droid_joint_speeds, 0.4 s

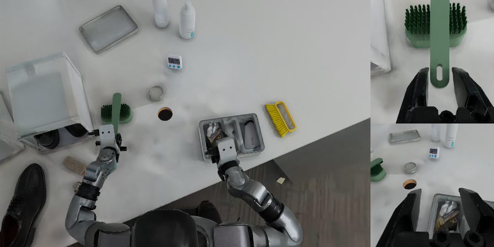R joints -7 -55 4 -48 76 37 -37, 290 -129 217, 90 27 -36, 28 -96 0, 44. L joints -24 48 -20 0 -66 38 30, 351 216 73, 74 3 -67, 2 -100 -2, 26. Camera 34 -37 1066, 33 0 -94, -4 -100 -1

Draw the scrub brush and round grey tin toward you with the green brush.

[0.00, 0.00, 0.00, 0.00, 0.00, 0.00, 0.00, 0.46, 0.32, 0.09, 0.09, -0.35, -0.06, -0.05, 0.11, 1.00]
